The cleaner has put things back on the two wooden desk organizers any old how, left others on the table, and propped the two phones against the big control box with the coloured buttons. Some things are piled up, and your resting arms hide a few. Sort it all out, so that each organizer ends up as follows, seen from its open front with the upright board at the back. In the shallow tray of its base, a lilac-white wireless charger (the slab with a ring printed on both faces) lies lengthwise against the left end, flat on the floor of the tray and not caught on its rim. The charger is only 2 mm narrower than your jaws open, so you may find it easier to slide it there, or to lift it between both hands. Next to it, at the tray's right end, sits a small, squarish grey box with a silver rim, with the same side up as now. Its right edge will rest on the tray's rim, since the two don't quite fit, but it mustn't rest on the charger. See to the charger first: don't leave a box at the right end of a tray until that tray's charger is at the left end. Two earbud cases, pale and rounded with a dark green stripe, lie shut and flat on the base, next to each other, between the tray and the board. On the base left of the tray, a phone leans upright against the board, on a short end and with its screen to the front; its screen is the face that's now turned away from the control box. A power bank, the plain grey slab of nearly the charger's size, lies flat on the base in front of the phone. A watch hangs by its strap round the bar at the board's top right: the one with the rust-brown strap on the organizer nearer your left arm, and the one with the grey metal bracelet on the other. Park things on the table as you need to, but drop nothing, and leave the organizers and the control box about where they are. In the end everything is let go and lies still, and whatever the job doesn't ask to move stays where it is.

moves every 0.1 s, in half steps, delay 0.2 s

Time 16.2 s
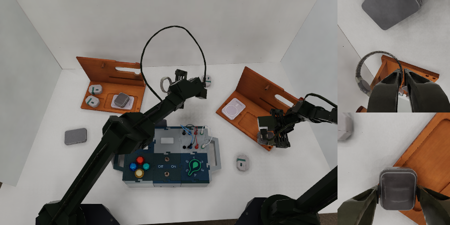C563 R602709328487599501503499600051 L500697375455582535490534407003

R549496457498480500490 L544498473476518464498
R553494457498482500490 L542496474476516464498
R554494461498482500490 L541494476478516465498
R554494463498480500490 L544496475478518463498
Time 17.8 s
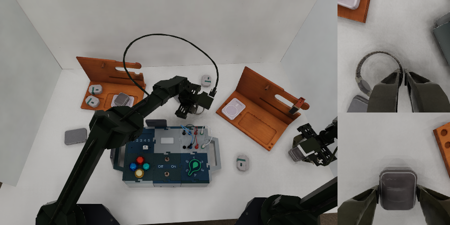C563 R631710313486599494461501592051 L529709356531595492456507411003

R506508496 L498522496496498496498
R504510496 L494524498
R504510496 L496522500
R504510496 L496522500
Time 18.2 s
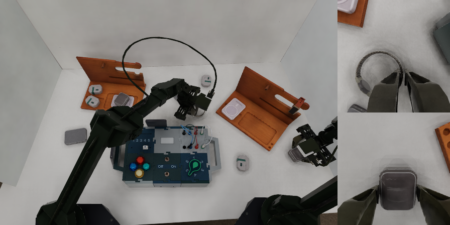C563 R631712313486599494460501592051 L530712355535593490455508411003

R504508496 L498514500
R504504496 L498506500
R504502496
R504502496
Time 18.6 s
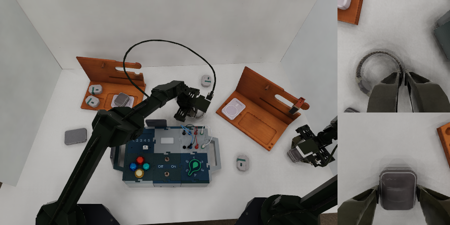C563 R631713313487599494460501592051 L529714355535593490455507411003

R504502496
R504502496
R504500498 L496504500
L496504500
L496502502
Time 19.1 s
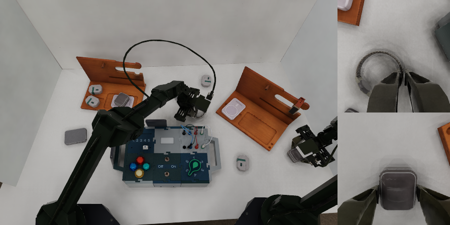C563 R631713313486599493460501592051 L530714355536593490455507411003

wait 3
R500502498 L502502496
R502506498500498500490 L504504494498498500498
R502510500 L504506496
R500512500 L502508496
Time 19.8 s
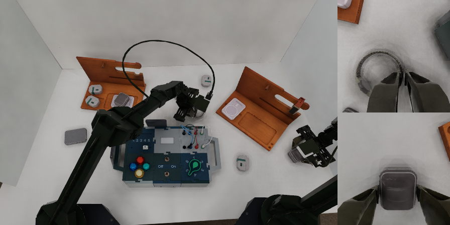C563 R632714312486599493461501592051 L529715355536593489456507411003

R500510500 L502506498
R500504500 L504502500
hold
hold
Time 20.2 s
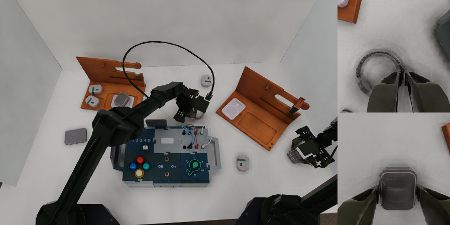C563 R632715312486599493460501592051 L529716355536593489456506410003

R500502500500500500514 L504500500500500500514
R500502500500500500510 L504500500500500500512
R500502500500500500507 L504498500500500500509
L504496500
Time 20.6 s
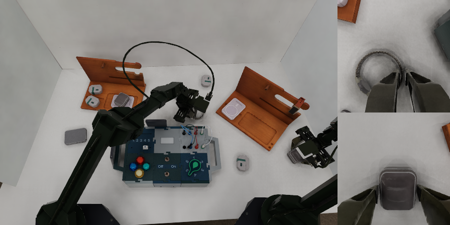C563 R632715312486599493460501592057 L529716355536593489456506410010

L504496500
L504496500
R502490502502500500500 L506484502502500498500
R504478506504500498500 L506470506504500498500
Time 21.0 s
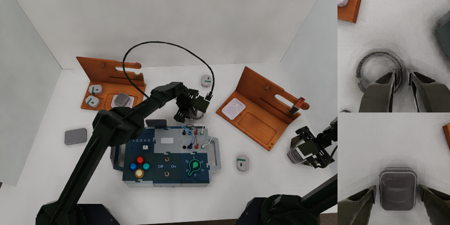C563 R632715312486599493460501592061 L529716355536593489456506410014

R504462506 L506458506
R504450506 L508444504
R488442507502498498500 L506430508
R473438510502496496500 L504422506
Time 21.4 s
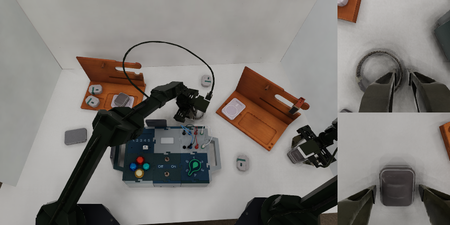C563 R632712313486599494459500591061 L529715355536593488457505410014

R449456521500492494500 L475438513504496502500
R426476530500488494500 L449454517504492504500
R418490533500488496500 L429472522502488506500
R421494539500488496500 L418478529502486508500
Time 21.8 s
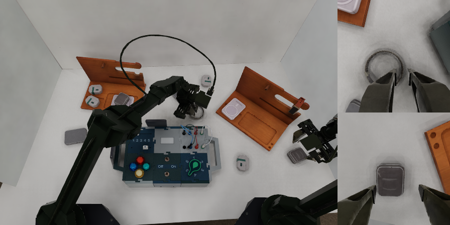C563 R628704316489599495458500591061 L528708355535593489457506410014

R425496542500488494500 L416482529502488508500
R425496544500488494500 L422484525502488506500
R427496548500488494508 L420486523502488506500
R431494554502488494508 L420484523504488506500
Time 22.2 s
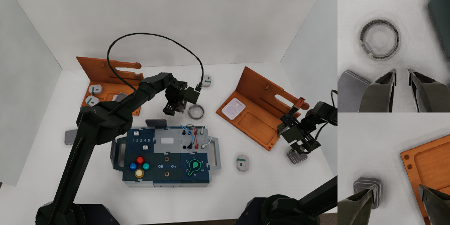C563 R615704322492599493452502588061 L515707359531595491463503407014

R432496556502488494505 L420484523504490508500
R432498556500488496500 L420482523504490508508
R432498556498486496500 L421482521502490508508
R434496558500488496500 L420480523504488508505
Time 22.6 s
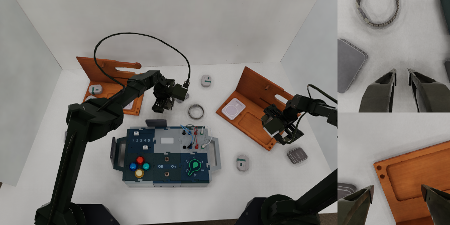C563 R603703331496600494447503584068 L502708362527596492469501405016

R436496560500488494500 L419480521504488508508
R436496562500488494500 L419480521502488506508
R436494564500488494500 L421478521504488506500
R438492566500488496500 L419478521504488508500
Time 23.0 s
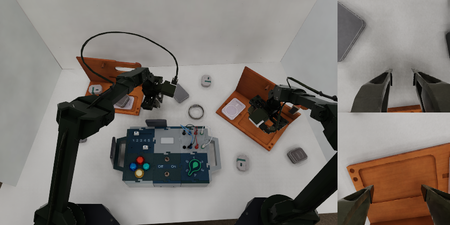C563 R593703341499600493441505581068 L489707365522597494475500403027

R440490566498488496500 L419476519504488508500
R442490567498488496500 L421476519502488508500
R459492546500492496500 L445478513502492504500
R464498540502492496500 L453486511502492504500
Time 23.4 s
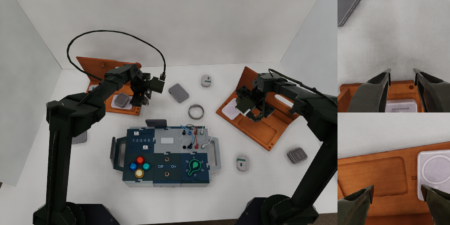C563 R584703353502600492436508577068 L477706369518598496481500402029

R468502540502494496500 L461492510504494504500
R466502540502494498500 L461496508504494504500
R468500536502494498500 L462498506502494504500
R472498532502494498500 L466498504502494504500
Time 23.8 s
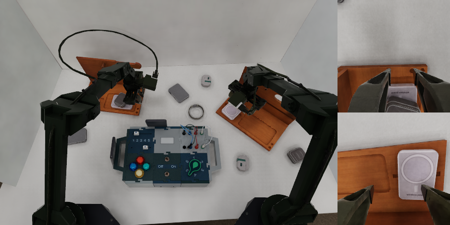C563 R579704359505600492433509574068 L470706371516599497485499401029

R476498527 L472496504502494502500
R481500517 L480502503
R485504509 L484506499
R490506507 L490512497
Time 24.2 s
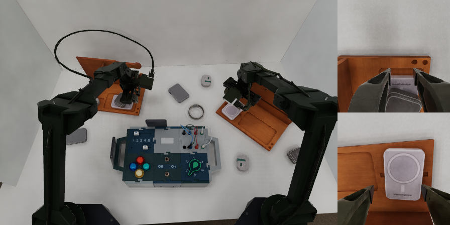C563 R576705364506599492431510572068 L466706372514599499488500401029

R490510505 L488518495
R490508507 L488520493
R490502507 L488518493
R490496505 L491514491
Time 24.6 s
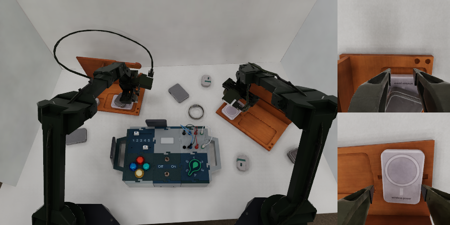C563 R576708364506599491431510572068 L465707373514599500488502401029

R490492505 L491512491
R488492505 L491510491
R490492505 L491510491
R490492505 L491510491
R490492505 L492508494
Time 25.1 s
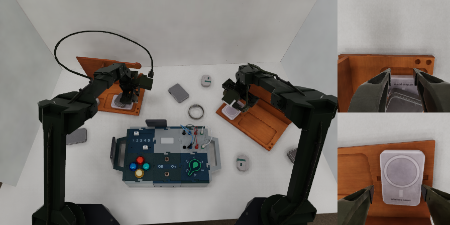C563 R576708364506599492431510572068 L465708373514599500488502401029

R494494506 L494504496
R496494506 L496502498
R500494504
R500494502
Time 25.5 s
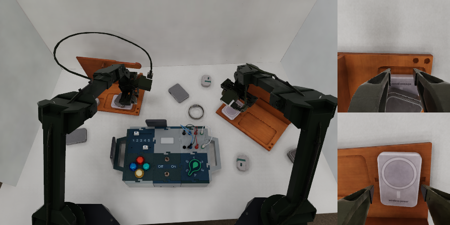C563 R574708364506599492431510572068 L464709372514599499489501401029

R502496502
R500496502
R500496502
R500496502
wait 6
R498506500 L500500502
R496510502 L498504500
R496512502 L496502500
R496518502 L496502502
R496526498 L494504500
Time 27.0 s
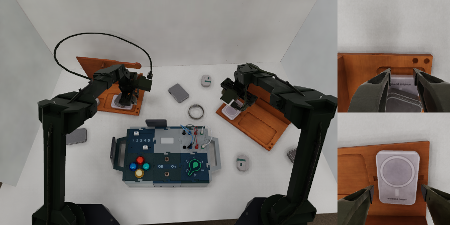C563 R574708365506600493431509572068 L464709372514599499489500401029

R496524496 L494504500
R498526494 L496504500
R498526492 L496506498
R498526492 L498508498
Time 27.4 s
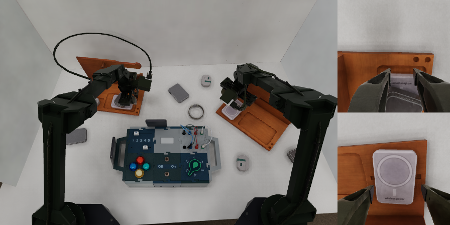C563 R574708366506600495431508572068 L463710372514599499489501401029

R500524492 L498508498
R501522490 L498510498
R503520488494498498500 L498510496
R505518486492498500500 L498510498
